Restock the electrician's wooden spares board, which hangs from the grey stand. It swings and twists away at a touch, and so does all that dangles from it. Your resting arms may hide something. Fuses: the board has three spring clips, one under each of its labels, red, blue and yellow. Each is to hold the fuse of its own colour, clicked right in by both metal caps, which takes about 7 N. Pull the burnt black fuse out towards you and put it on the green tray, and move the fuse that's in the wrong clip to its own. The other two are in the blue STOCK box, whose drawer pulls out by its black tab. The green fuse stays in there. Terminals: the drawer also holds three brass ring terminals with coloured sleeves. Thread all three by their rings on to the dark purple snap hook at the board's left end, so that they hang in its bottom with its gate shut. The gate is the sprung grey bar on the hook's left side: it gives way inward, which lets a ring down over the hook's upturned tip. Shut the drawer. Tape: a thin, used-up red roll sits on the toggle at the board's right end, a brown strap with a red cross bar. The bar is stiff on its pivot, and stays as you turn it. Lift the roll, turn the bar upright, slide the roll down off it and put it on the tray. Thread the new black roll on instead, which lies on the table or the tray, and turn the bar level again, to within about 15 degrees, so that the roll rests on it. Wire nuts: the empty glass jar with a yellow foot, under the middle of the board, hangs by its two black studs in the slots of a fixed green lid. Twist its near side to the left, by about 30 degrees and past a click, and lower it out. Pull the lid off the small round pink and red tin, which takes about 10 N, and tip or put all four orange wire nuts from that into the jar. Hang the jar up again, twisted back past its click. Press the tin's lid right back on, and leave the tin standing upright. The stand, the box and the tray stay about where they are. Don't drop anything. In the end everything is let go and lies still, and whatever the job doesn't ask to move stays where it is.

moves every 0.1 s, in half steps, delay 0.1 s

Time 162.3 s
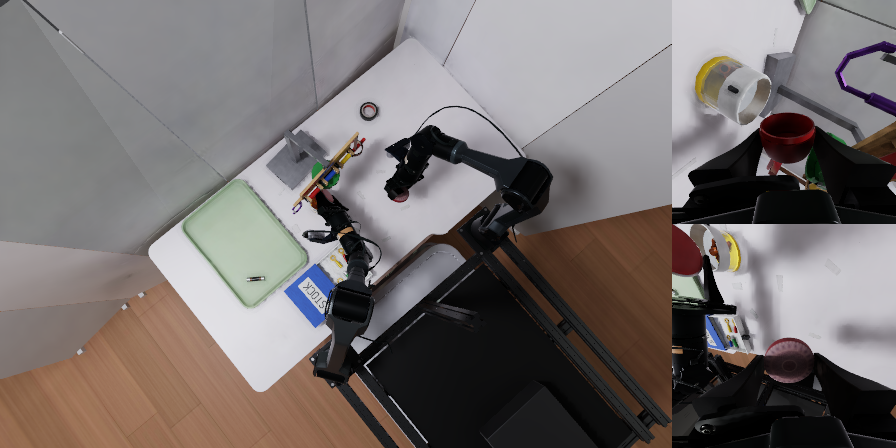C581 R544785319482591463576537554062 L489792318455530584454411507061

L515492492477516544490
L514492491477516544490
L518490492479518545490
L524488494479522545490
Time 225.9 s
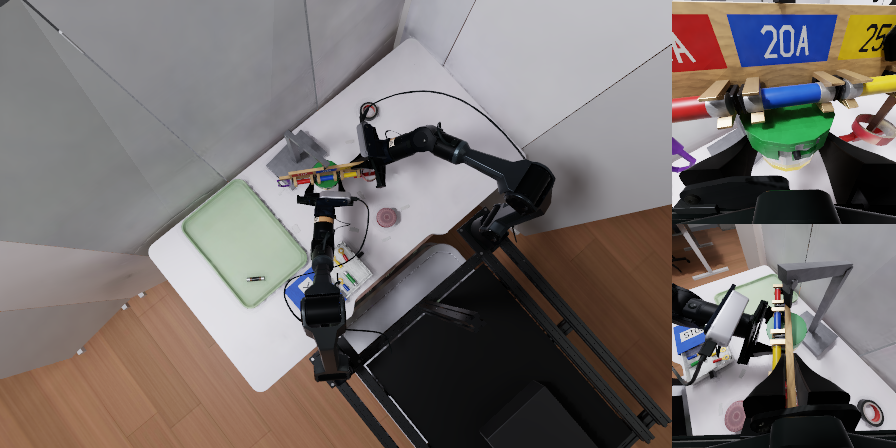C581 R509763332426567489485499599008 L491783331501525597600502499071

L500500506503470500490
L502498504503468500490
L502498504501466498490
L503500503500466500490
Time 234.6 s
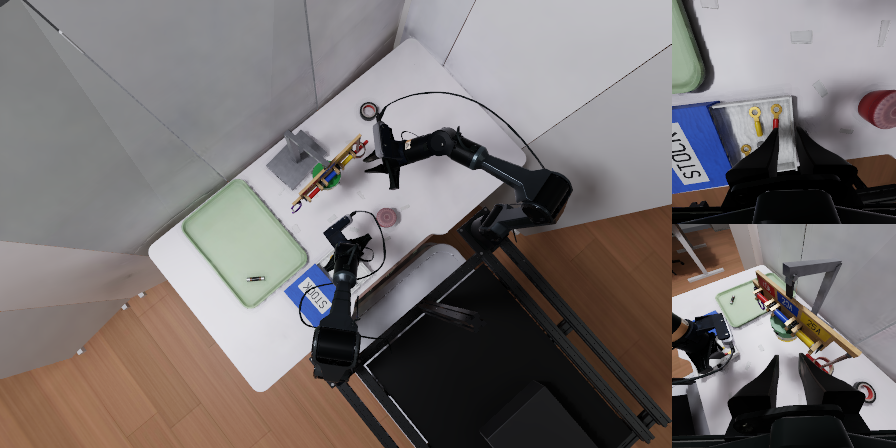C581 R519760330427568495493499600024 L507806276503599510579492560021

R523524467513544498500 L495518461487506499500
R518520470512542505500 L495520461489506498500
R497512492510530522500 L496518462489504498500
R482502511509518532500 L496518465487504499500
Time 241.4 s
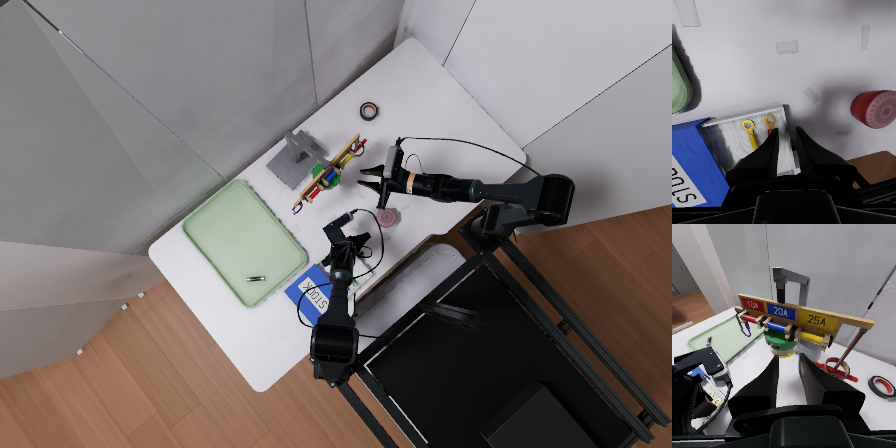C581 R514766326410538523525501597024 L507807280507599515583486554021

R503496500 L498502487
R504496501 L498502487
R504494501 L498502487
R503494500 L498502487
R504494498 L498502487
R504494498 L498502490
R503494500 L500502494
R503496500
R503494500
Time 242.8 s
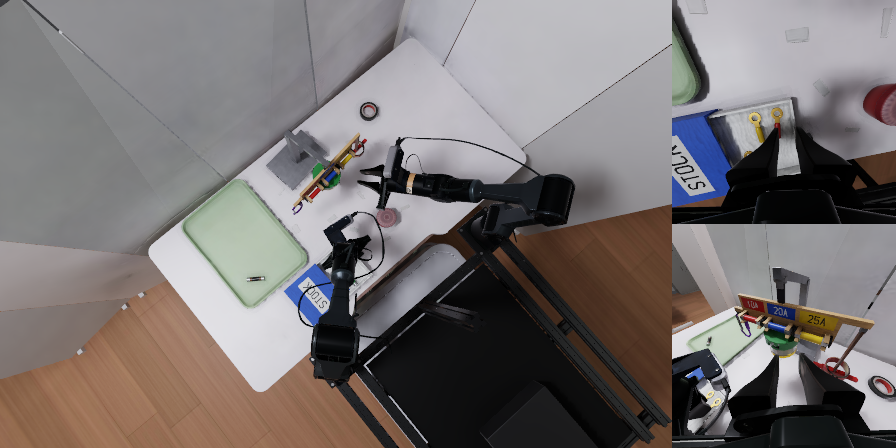C581 R514766326410538523525501597024 L506809274502600505584496555021

R503494500 L500536479490500505500
R504494501 L500538484493500502500
R503496500 L502530489
R503496500 L502528489
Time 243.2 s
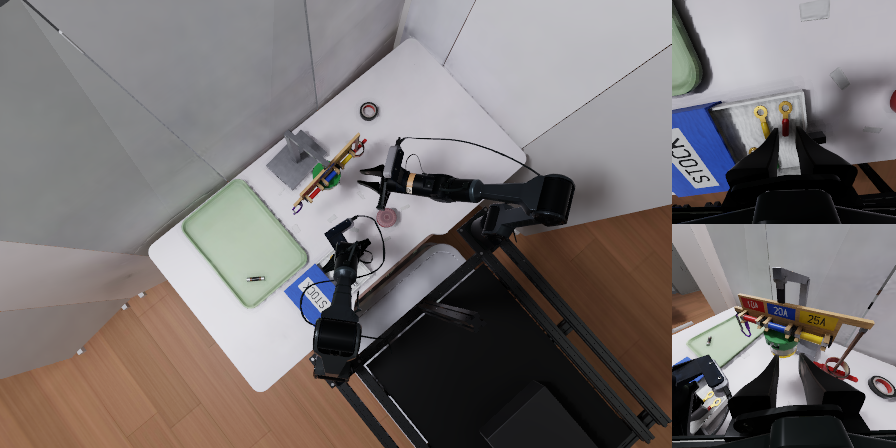C581 R514766326410538523525501597024 L506812272500600501584500555021

R503494500 L502528491
R504494498 L502530491
R504494498 L502530491
R503496500 L502524491
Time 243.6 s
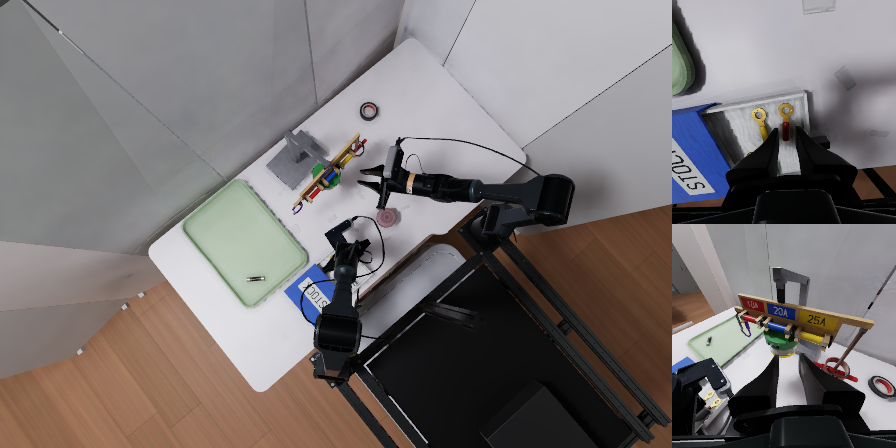C581 R514766326410538523525501597024 L506815272500600501584500555021

R504494501 L501514493
R503494500 L501506496500500500500
R503494500 L501504496
R504494498 L501506496
R503494500 L501506496
R503496500 L501506496
R504494501 L501506496
R503494500 L501506496
R504494498 L501506496
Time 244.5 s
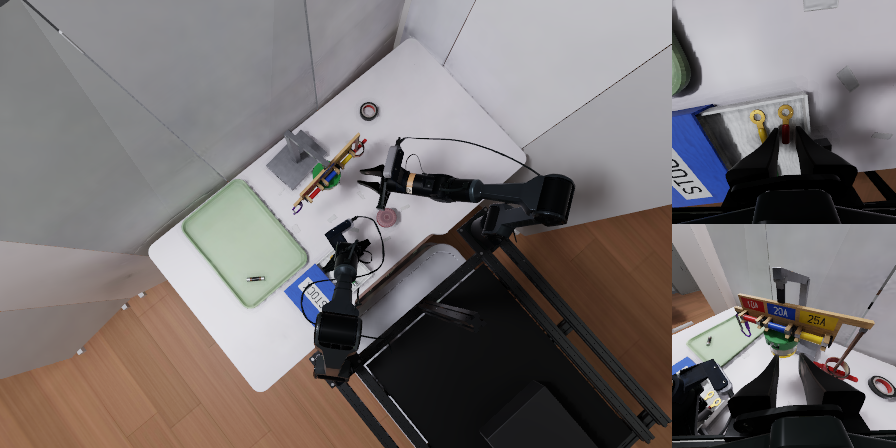C581 R514766326410538523525501597024 L506816272500600501584500555021

R504494498 L500504494
R503494500 L501504496
R503496500
R503496500
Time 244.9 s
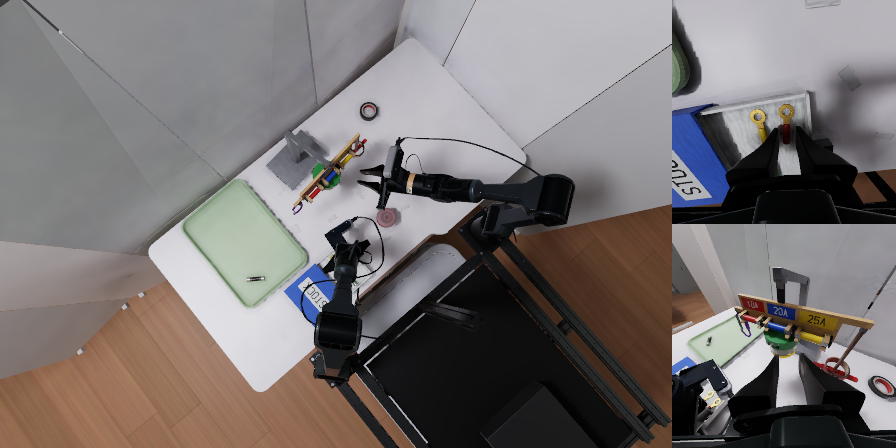C581 R514766326410538523525501597024 L506816272500600501583500555021

R503494500
R504494501
R504494501 L500502497498500499480
R503494500 L500502497498500499480
R504494498 L498500499498500499492
R504494498 L498500499500500500492
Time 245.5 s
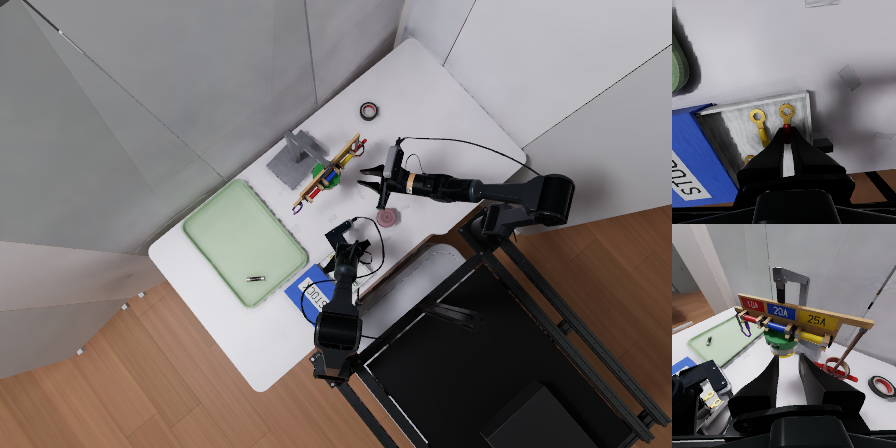C581 R514766326410538523525501597024 L506816272500600501584500555009

R503494500 L498500499500500500492
R503494500
R504494498
R503494500 L499470502
R503494500 L499440502503502500492
R503494500 L497436503
R503494500 L481440497511516502492
R503494500 L467448489517528505492
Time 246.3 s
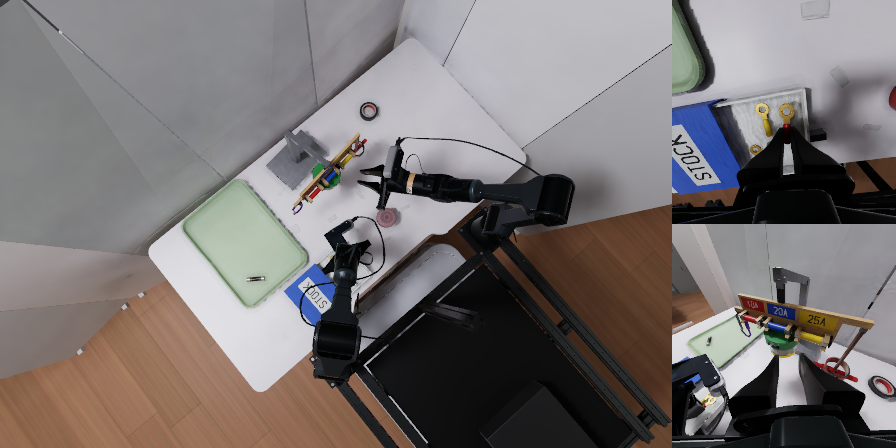C581 R514766326410538523525501597024 L506809272500600503584499554009

R504494501 L459452483522536506492
R503494500 L455456485523538507492
R503494500 L461456490526536507492
R504494498 L464456490527536505492
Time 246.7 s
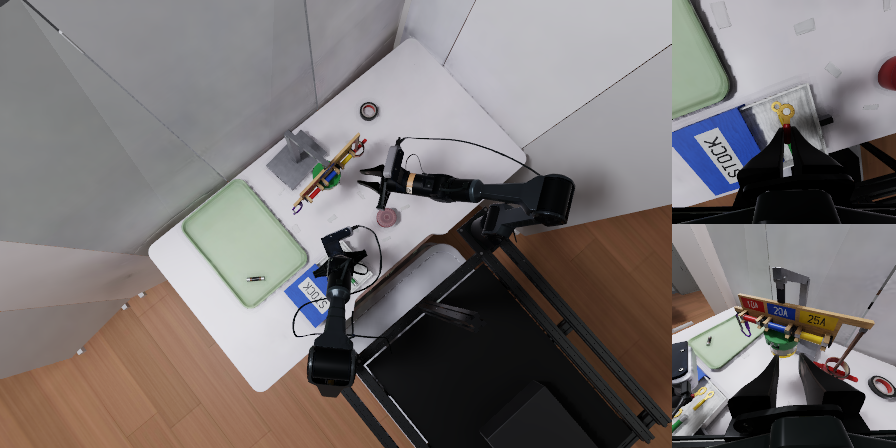C581 R514766326410538523525501597024 L500801268499599515594496535009

R487508478503506508500 L467460492523532504492
R473520458502512515500 L471464493520528504492
R464530444506520521500 L476468495519524503492
R476520466507518517500 L483476498514516502492
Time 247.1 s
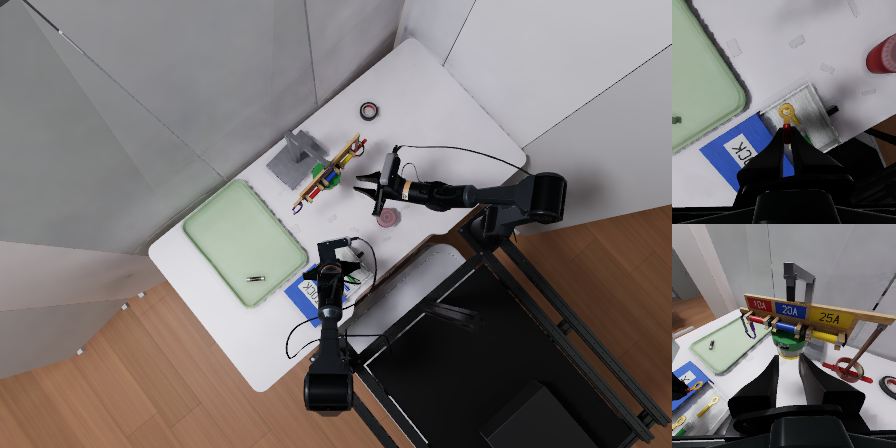C581 R511768320410535525528504596024 L495796266500597525598495519009

R471508469507520517500 L483476498514516502492
R459502464507522519500 L480474498517518502492
R446500453507522522500 L477470496519522503492
R457490467507518519500 L484476500514518502492
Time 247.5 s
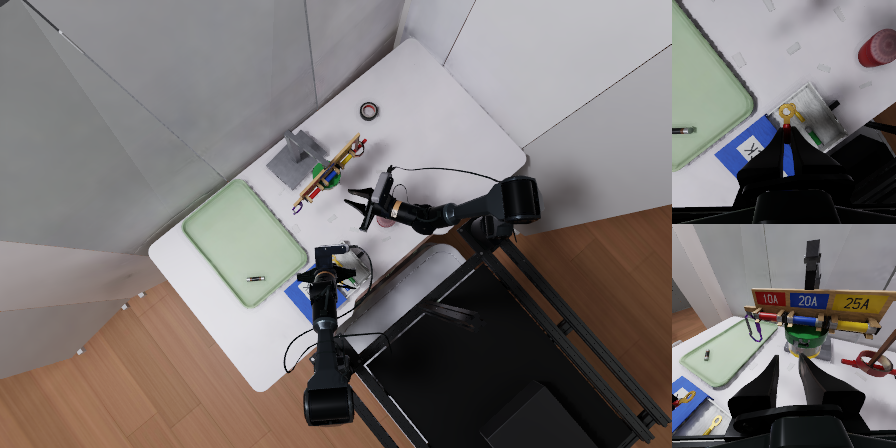C581 R503774311411526537540505592024 L491792264502594533600496506009

R453490475507520514500 L484476497511518502492
R442496476506520505500 L483474493513518501492
R430500471506522502500 L481472489514522502492
R449498479507516501500 L488480489510518501492
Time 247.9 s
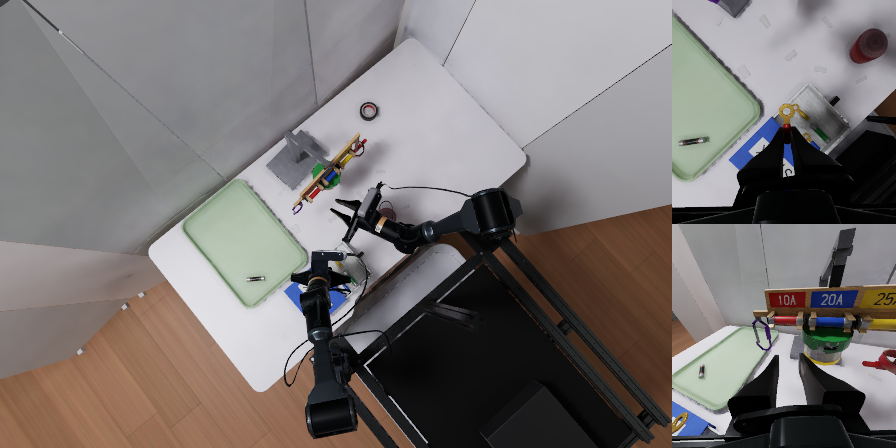C581 R493776306415523547549506587024 L488789263504592539600497495009

R455498487507514498500 L489482491508516499492
R457496492507512495500 L491482492508512499492
R457494492505510494500 L491480492508512499492
R463494491505508494500 L494482495508512499492
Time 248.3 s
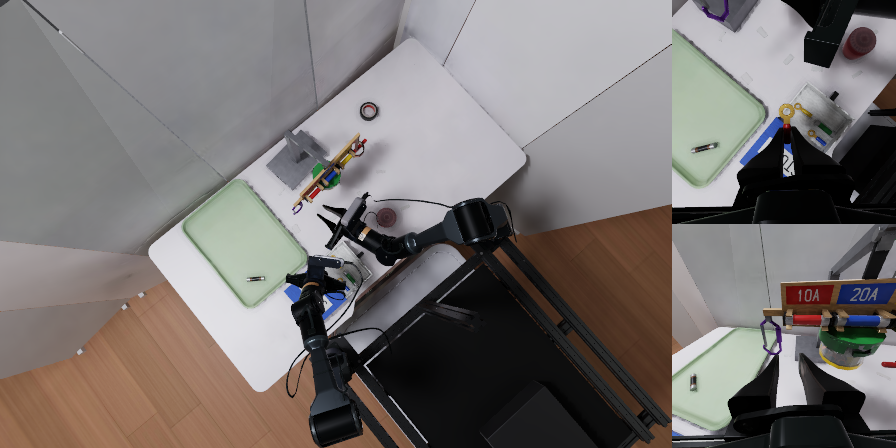C581 R486777304419524553555504583024 L486787262507590543599499487009

R468496491502506494500 L495486496506510500492
R474498490502504494500 L497488497504508498492
R478496492 L498488496504506498492
R481496491503500497500 L497488497504504498492
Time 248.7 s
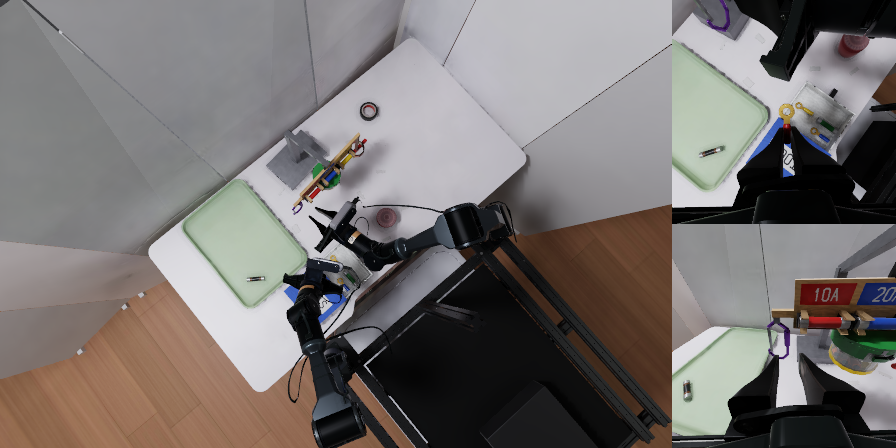C581 R480779302422527557560501580024 L485785261509589545598500481009

R484494494 L498490499504504498492
R490488499503500500500 L499492502
R496482505504500501500 L498492506
R500480506 L500492506
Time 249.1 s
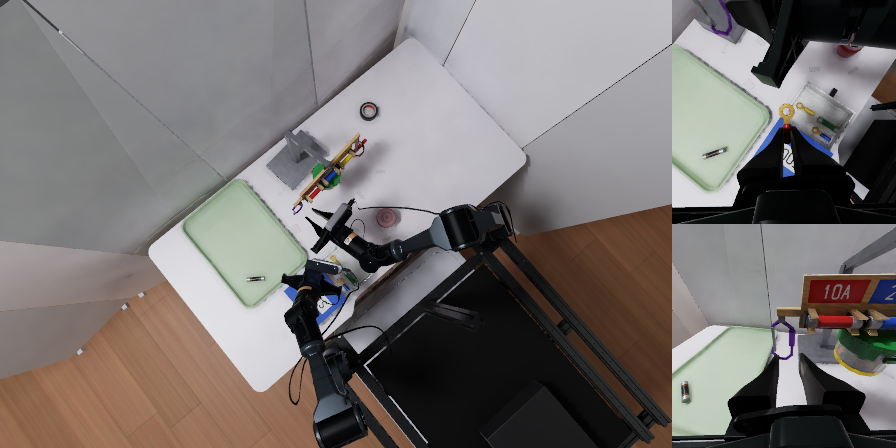C581 R479779302423528558560501580024 L484785261509588546598501479009

R499482504 L500492506
R499482504 L500492506
R499482504 L500492506
R499482504 L500492506
R499482504 L500492506
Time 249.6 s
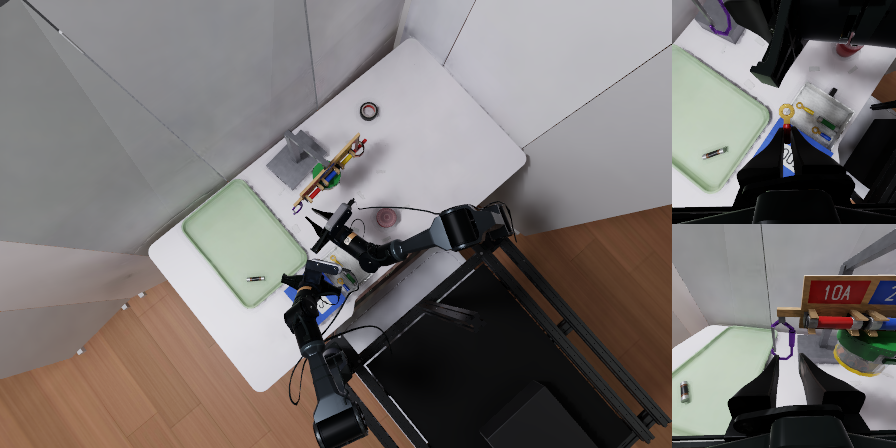C581 R479779302423528558560500580024 L484785261509588546598501479009

R499484504 L500494506
R500484503 L499496504
R500486503
R499490502
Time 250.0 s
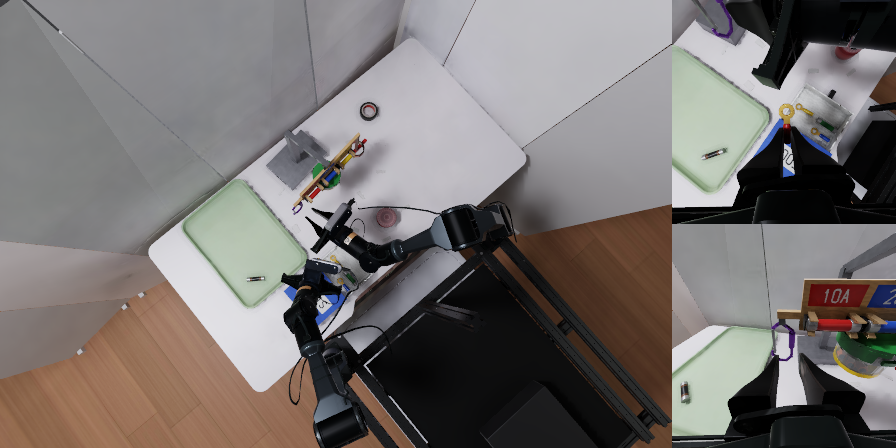C581 R479778302423527558560500580024 L484784261510588546598500479009

R500494500
R500494500
R499494502
R500494503
R500494500
R500494500
R500494500
R500494503
R500494503
R499496502
R500496500
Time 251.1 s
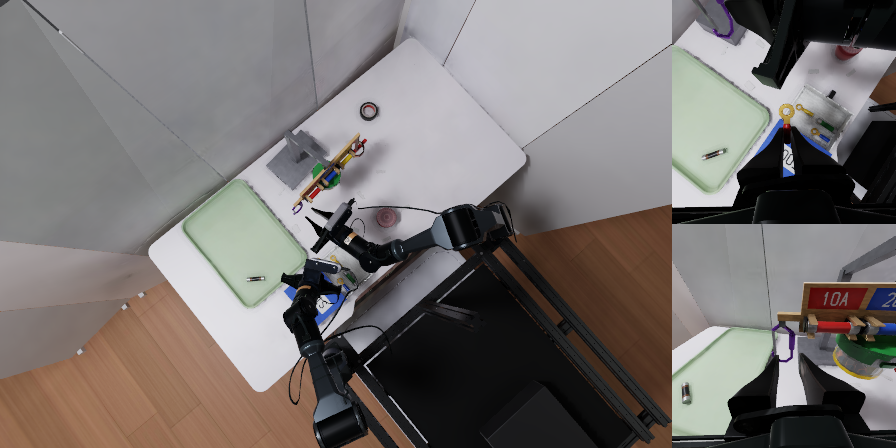C581 R479777302423527558560500580024 L484784261510588546598500479009

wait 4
R487504518502498501500
R476508530500496503500
R474512533499494502500
R472520526497494500500
R473524516497494497500
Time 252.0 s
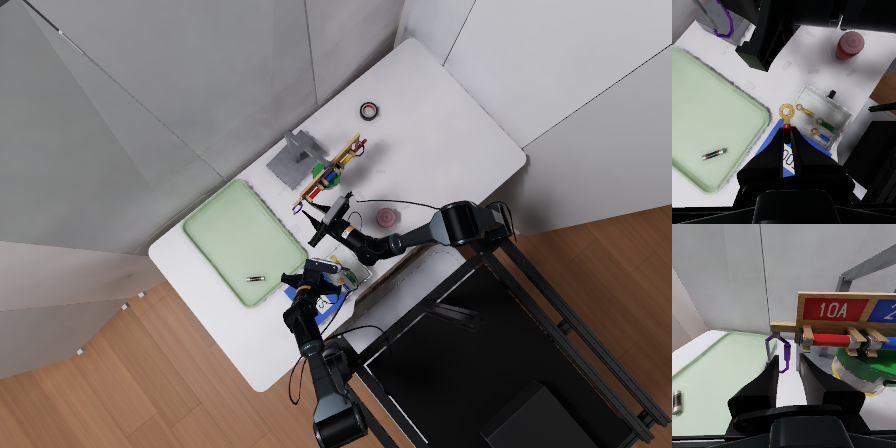C581 R476777308421524557559500581024 L484784261510588546598500479009

R477524511
R481522507
R482520505
R482520505500498497500
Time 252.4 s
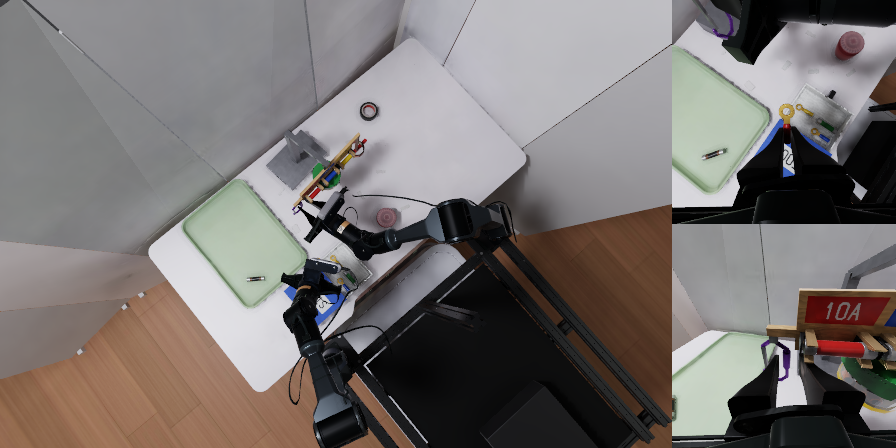C581 R473778310421524556558500582024 L484784261510588546598500479009

R481520507
R490518502
R498514499498500496500
R500514497
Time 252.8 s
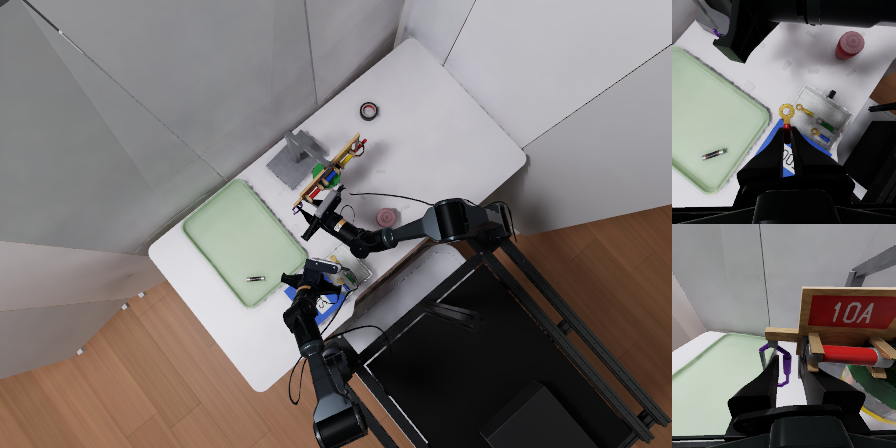C581 R471778311421524556558500582024 L484784261510588546598500479009

R500514497
R500514497
R500514497
R498514499
R498514499
R500514500
R500514500
R498514499
R500514497
R501514498
R500514500
R500514500
R500514500
R500514497
R500514497
R500514497
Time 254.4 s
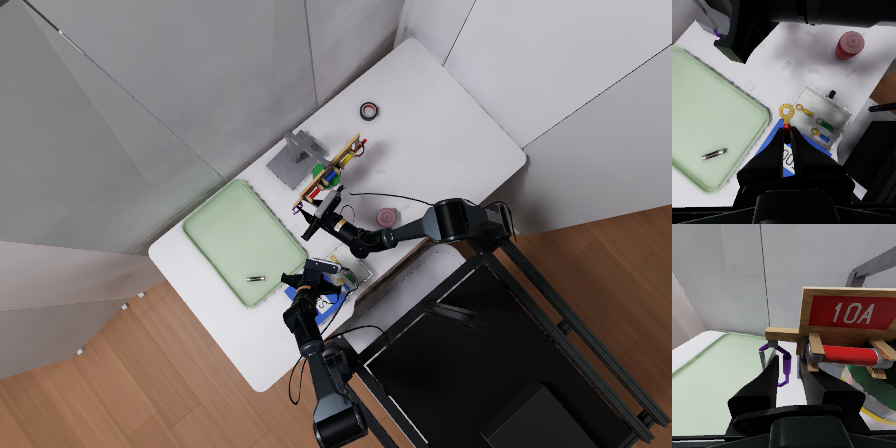C581 R471778311421524556558499582024 L484784261510588546598500479009

R498512499
R498512499
R498512499
R500512497
R512510489496500499500
R524504481
R532502475
R536494473
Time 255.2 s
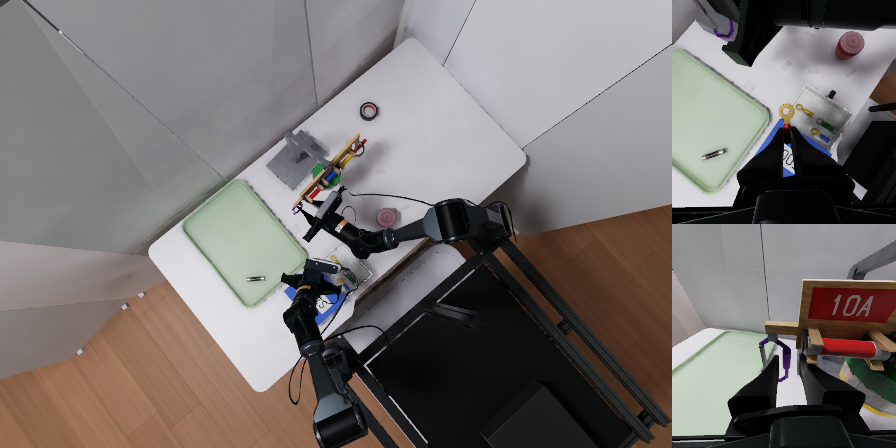C581 R473780309421526555557499582024 L484784261510588546598500479009

R535488478
R533488481
R527492487
R523492489
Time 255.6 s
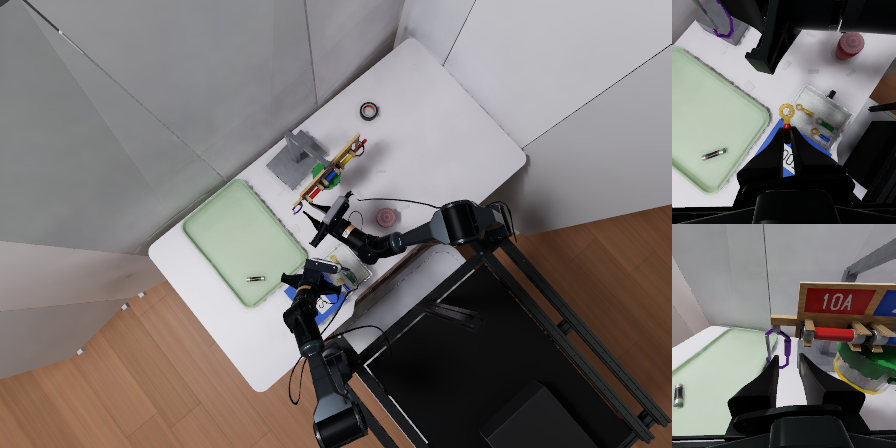C581 R478778306421526555557499582024 L484784261510588546598500479009

R522494490
R522494490
R522494490
R517496493
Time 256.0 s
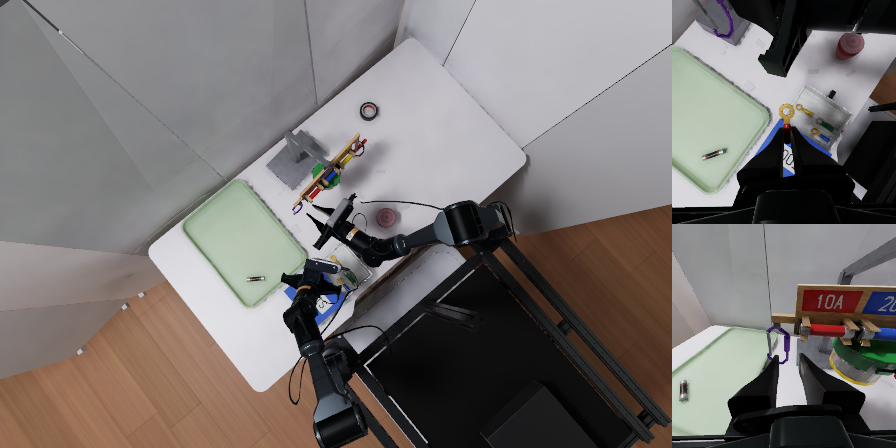C581 R480777304421526555557499582024 L484784261510588546598500479009

R510498498
R503500500
hold
hold
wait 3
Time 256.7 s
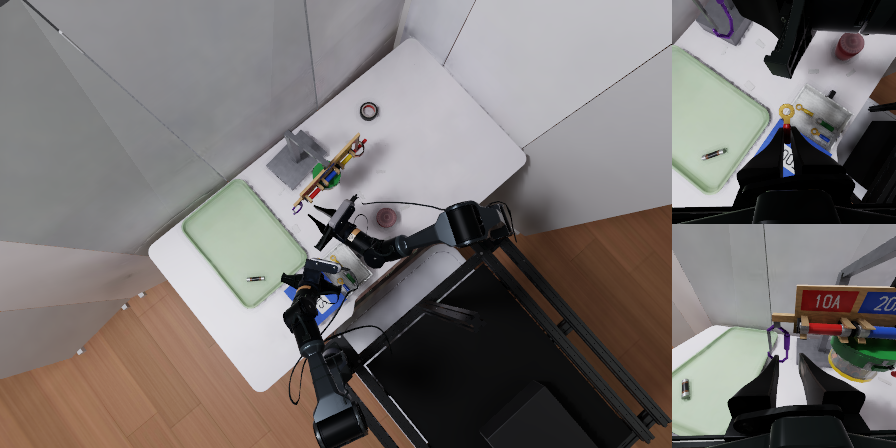C581 R481777304421526556557499582024 L484784261510588546598500479009

hold
hold
hold
hold
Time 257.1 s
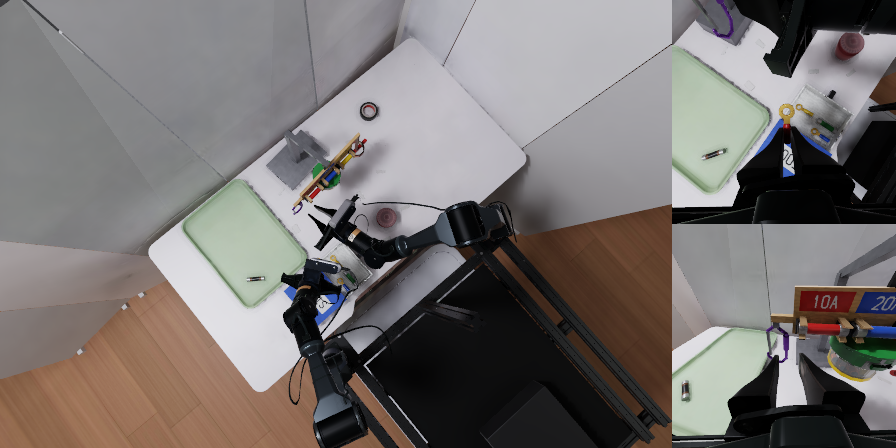C581 R481777304421526556558500582024 L484784261510588546598500479009

hold
R482508511501498498500
R467514519
R462516520503498497500
R462516522
R464514519
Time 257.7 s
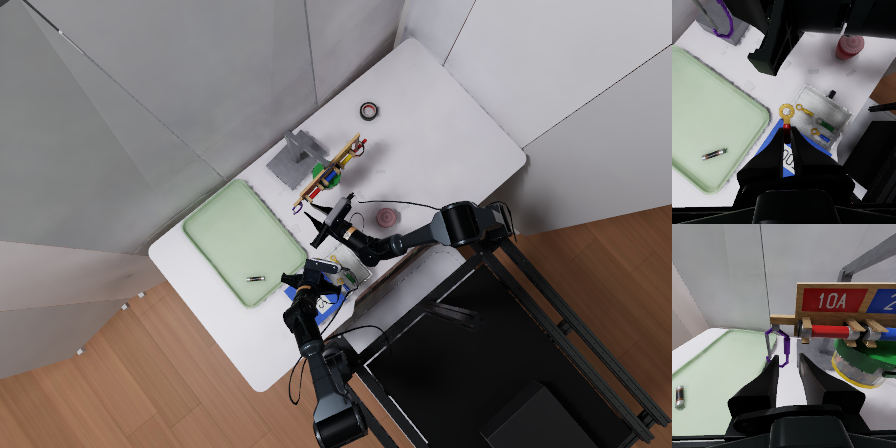C581 R477778306422525557559500581024 L484784261510588546598500479009

R470512516503496497500
R475510513503496497500
R478508510503496497500
R478508510503494497500
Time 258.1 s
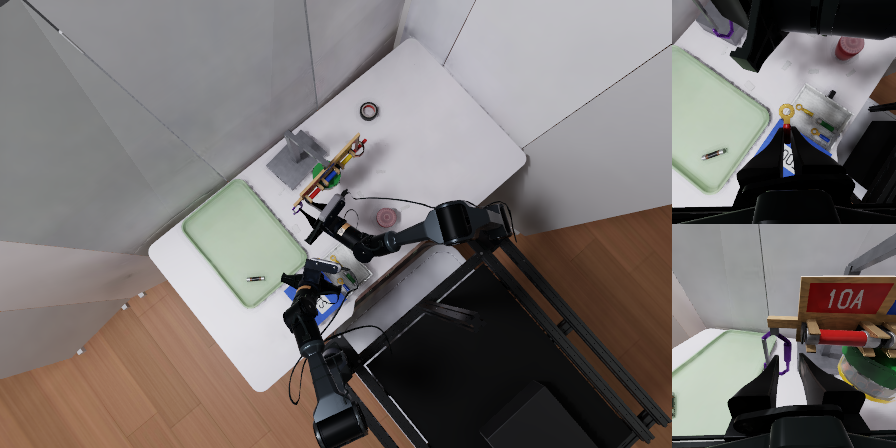C581 R474780309422526557559500581024 L484784261510588546598500479009

R478508510503494497500
R485502508501496498500
R492498503500498500500
R494498500
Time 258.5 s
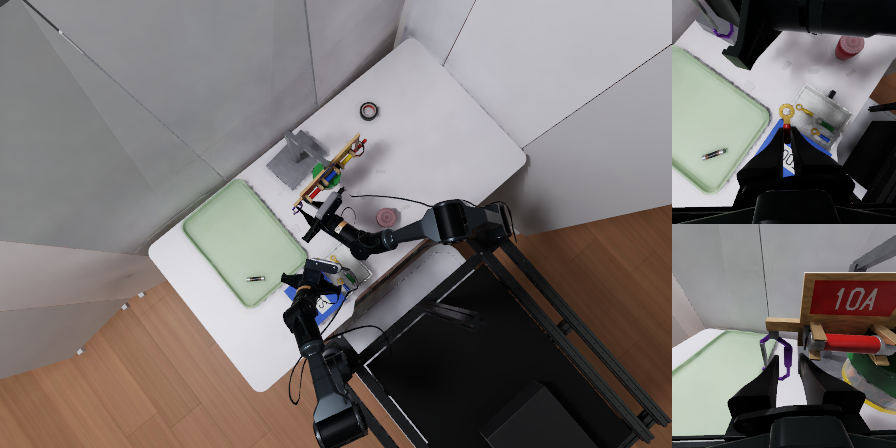C581 R472780310422526557558500581024 L484784261510588546598500479009

R494498500
R496498502
R496498502
R495498503
R495498503
R495498503
R496498502
R496498502
R494498500
R494498500
R494498500
R496498499
R490502499
R486506501503496497500
R487506499
R496506502501498498500
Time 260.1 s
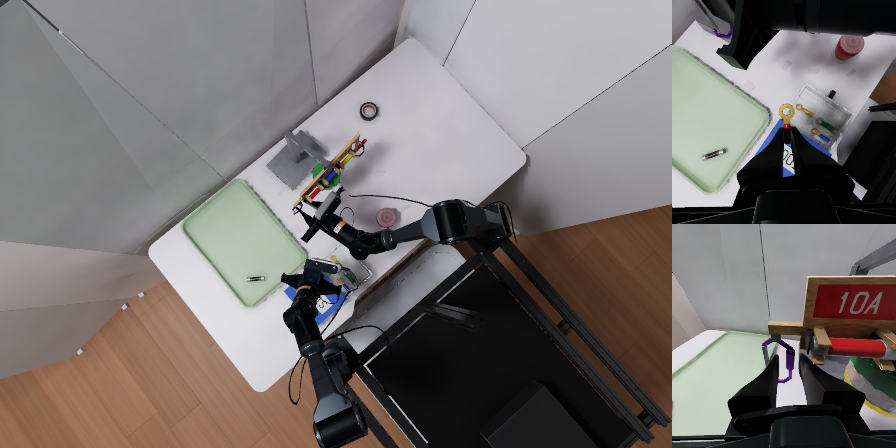C581 R471780310421525556558500581024 L484784261510588546598500479009

R502500504
hold
hold
hold
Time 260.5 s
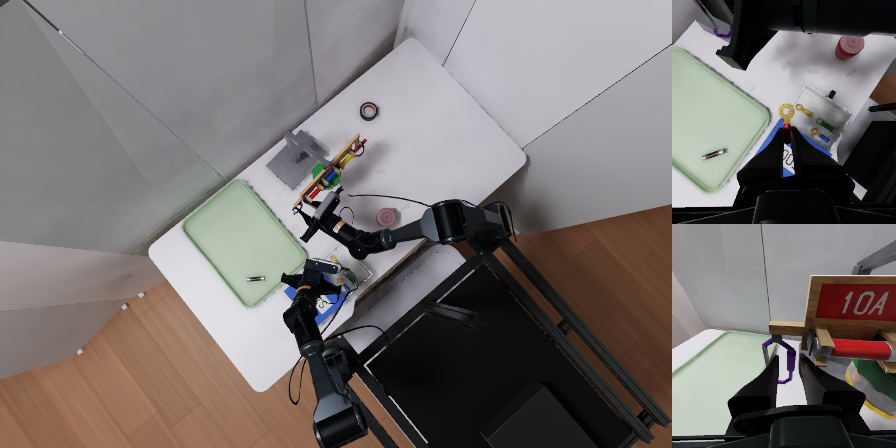C581 R470780310421525556558500582024 L484784261510588546598500479009

hold
hold
hold
R501498498500500500475
R500498500499500502475
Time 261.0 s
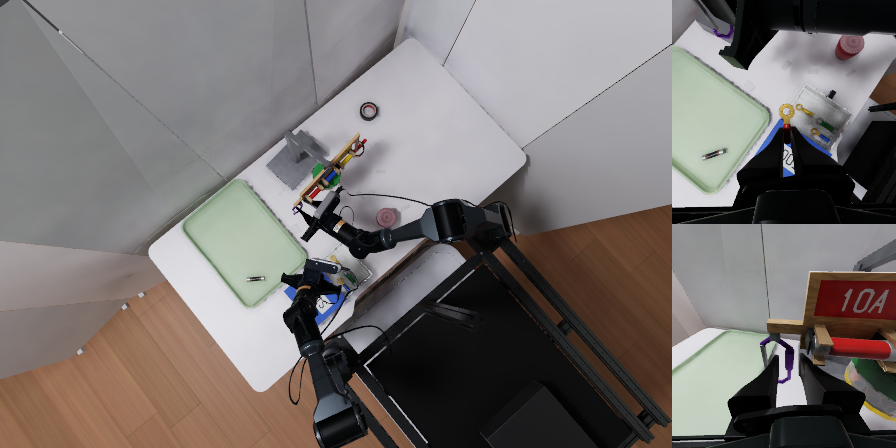C581 R471780310421526556557499582011 L484784261510588546598500479009

R500500500500500500489
R500500500500500500490
R500498500500502500490
R500498500500502500490
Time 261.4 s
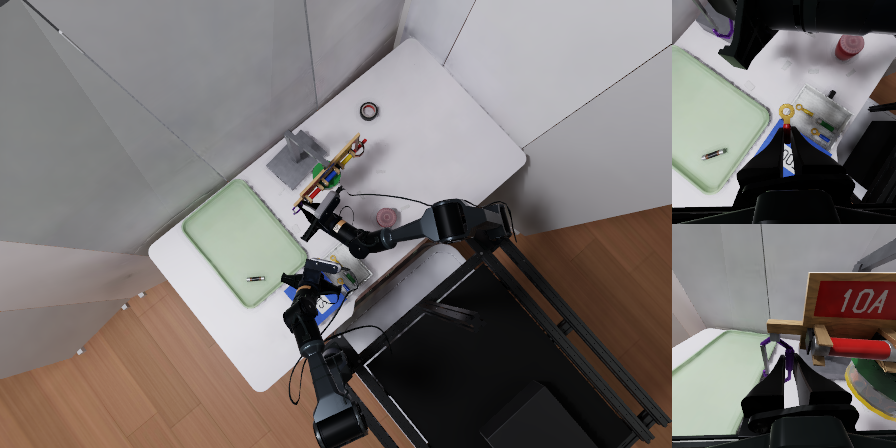C581 R471781310421526556557499582010 L484784261510588546598500479009

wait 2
R512498492500484500490
R524498484498468499490
R533500478497456500490
R534498479499454502490
R536496481499454504490
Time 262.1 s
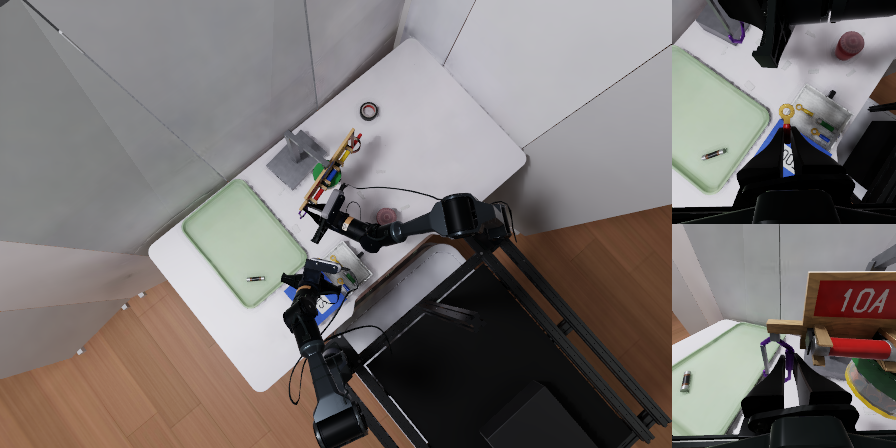C581 R476781307411528537538499592010 L484784261510588546598500479009

R537494482499454504490
R537488485500454506490
R537484488499454507490
R538484490499454507490
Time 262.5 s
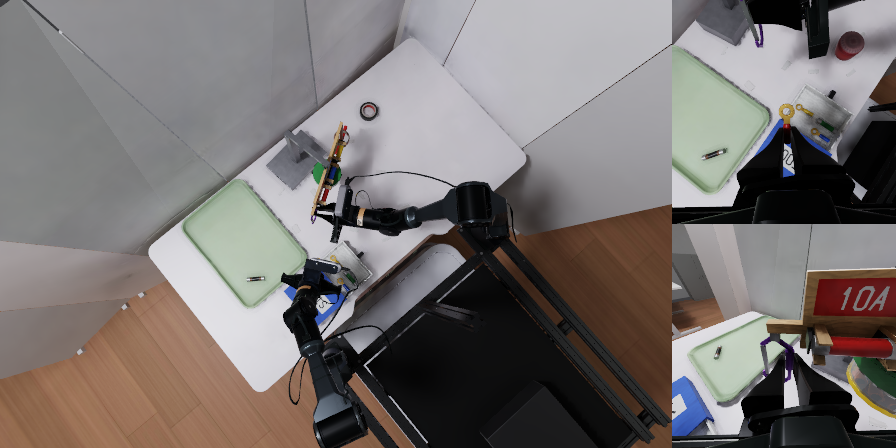C581 R482782304405528515515499599010 L484784261510588546598500479009

R539486492498454506490
R536484495498458506490 L513498527502500501492
R532484496496462507490 L526496555
R527482497496466507490 L530494569503500503492
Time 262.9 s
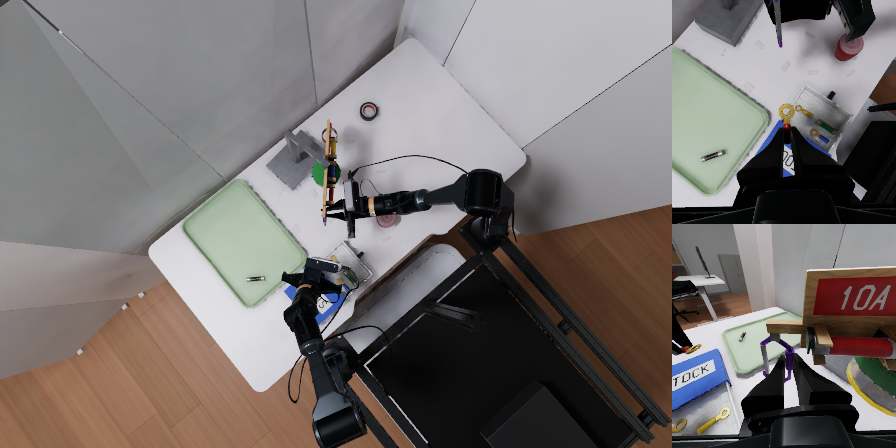C581 R489782302405528487486499599010 L486784265511588546598499478009

R513484498496480507490 L526496571505498504492
R503486500498490506490 L523498565
R497486500498498506490 L519498557
R493488502 L516496549
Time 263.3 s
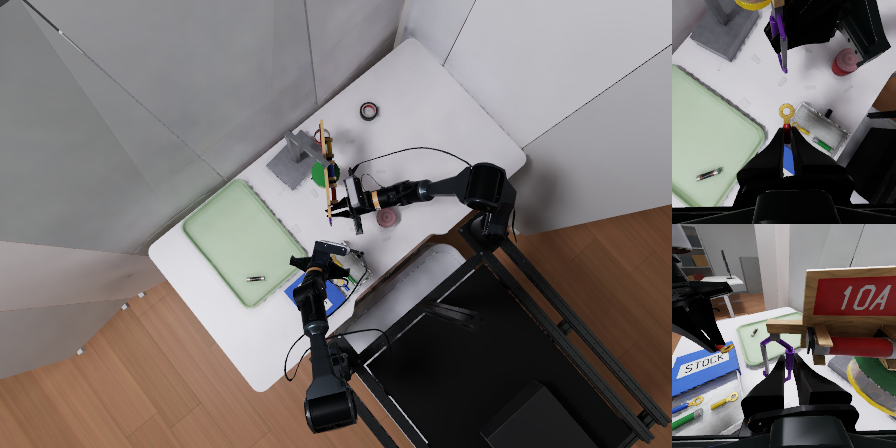C581 R491782302406528479478500598010 L491784275510588546598500479009

R493488502 L508498539
R493486502 L502498534
R493486502 L499500528
R493486502 L500500527
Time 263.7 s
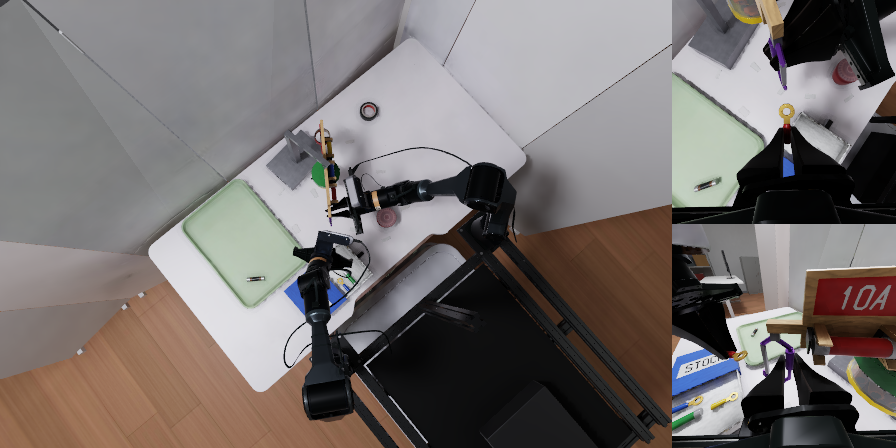C581 R491782302406528479478500598010 L492784280510588546598500479009

R493488502 L500498524
R493486502 L499498523
R493486502 L499498513
R493488502 L499498504502500501492
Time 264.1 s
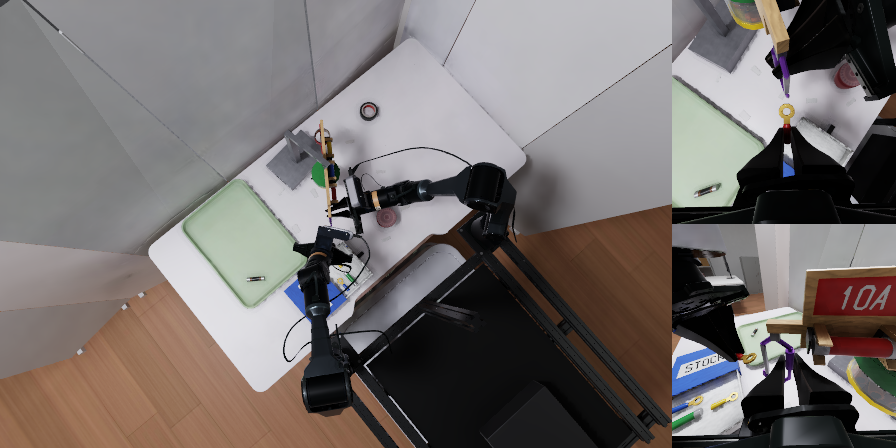C581 R491782302406528479478500598010 L492785283510588546598500480009

R493488502
R493486502
R493486502
R493488502
R493486502
R493486502
R493488502
R493486502
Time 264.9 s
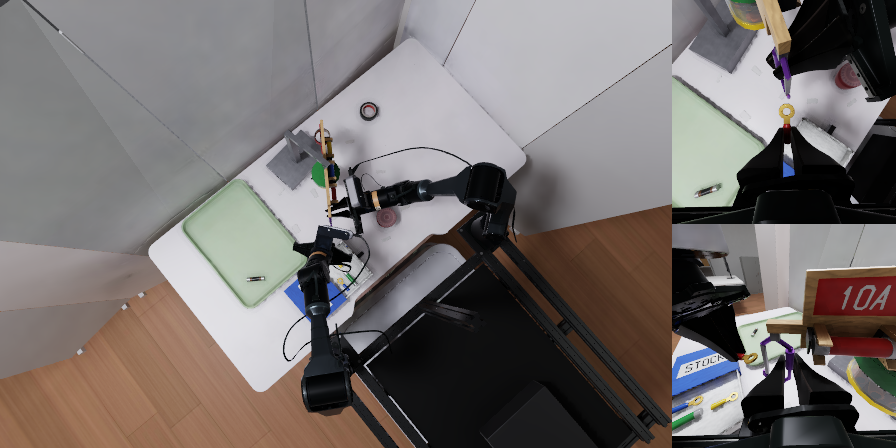C581 R491782302406528479478500598010 L491785283509588546598500480009

R493486502
R493488502
R493488502
R493486502
R493486502
R493488502
R493488502
R493486502
R493486502
R493488502
R493488502
R493486502
R493486502
R493488502 L510506504504502498492
R493486502 L520514507508502497492
R493488502 L517516505505502497492
R493488502 L510512506503502497492
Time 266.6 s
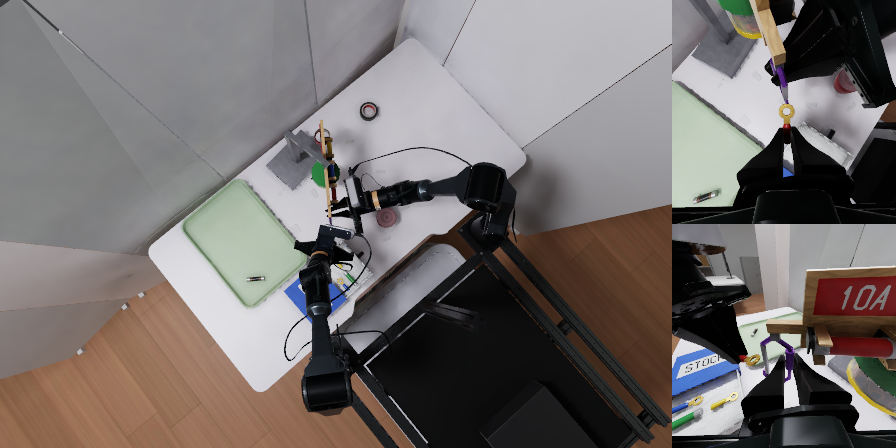C581 R491782302406528479478500597010 L493785285510586550598501479009

R493486502 L505506510501500498492
R493486502 L504504511
R493488502 L504504511501500498492
R493486502 L503506508498498496492
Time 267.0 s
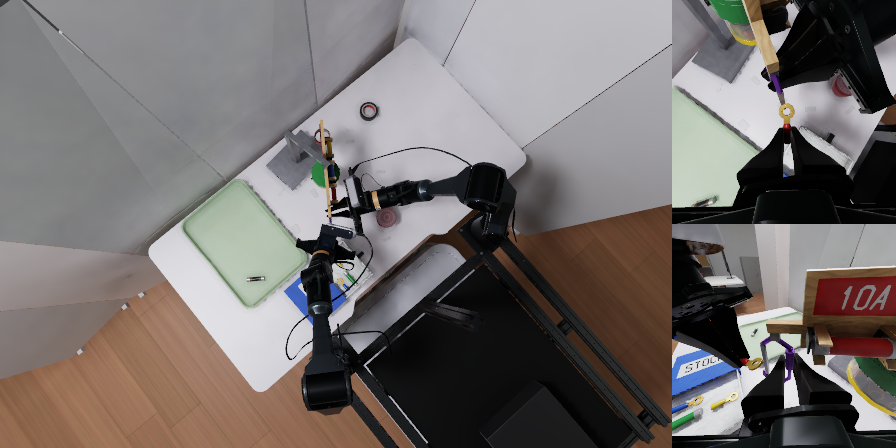C581 R491782302406528479478500597010 L494784286510585552598501479009

R493486502 L505512507494498495492
R493488502 L502512510494500498492
R493486502 L499510513
R493486502 L496506507
